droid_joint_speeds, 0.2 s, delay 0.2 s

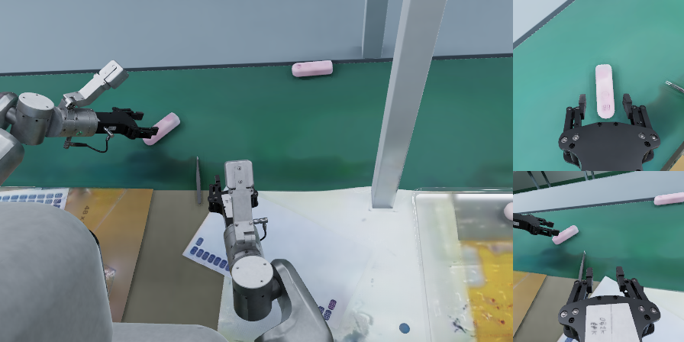R joints -13 8 -32 -116 17 25 -21, 437 -9 97, 90 31 -31, 26 -95 -19, 34. L joints -55 41 63 -63 -44 30 -32, 616 218 49, 53 -47 -71, -68 -73 -1, 55. Camera 4 -198 830, 52 16 -84, 9 -99 -13

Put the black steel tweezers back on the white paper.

[0.55, 0.08, -0.75, 0.44, 0.42, -0.21, -0.84, 0.51, 0.00, 0.00, 0.00, 0.00, 0.00, 0.00, 0.00, 0.21]
